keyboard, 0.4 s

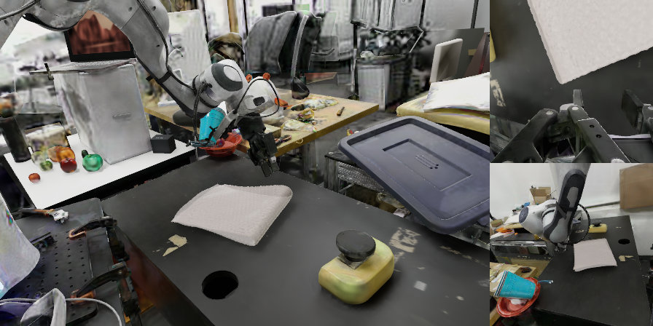R 38 406 790, 33 78 -54, -40 63 67, 45. Camera 477, -4 43 90, 100 9 0

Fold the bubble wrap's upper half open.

> d4 f8 s5 k10 e9 l6 x8
